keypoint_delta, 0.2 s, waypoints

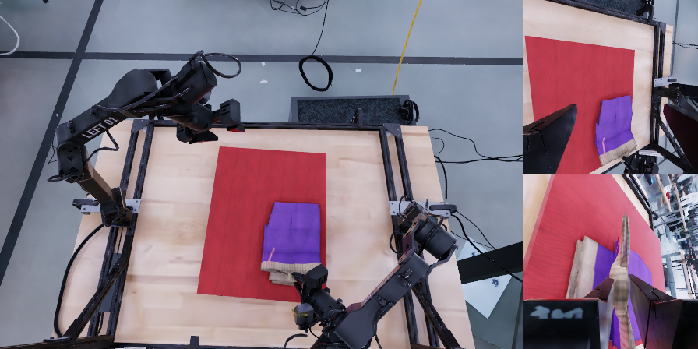R 79 882 87, -59 49 64, 2 -78 62, 12. L -91 667 405, 56 82 12, 83 -56 -4, 79. Camera 1020, -1 92 40, 100 1 0

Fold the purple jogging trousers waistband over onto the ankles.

R498499495502492507502511492 L500500500504497500496502500
